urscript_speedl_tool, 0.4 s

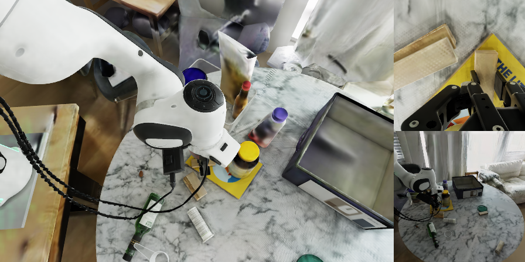R 20 637 217, 0 100 0, -12 0 99, 25. Camera 661, 0 89 45, 100 0 0

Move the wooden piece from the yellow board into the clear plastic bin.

speedl(in_tool([0.004, 0.000, -0.067, 0.00, 0.00, 0.00]), a=5)
rq_move(255)
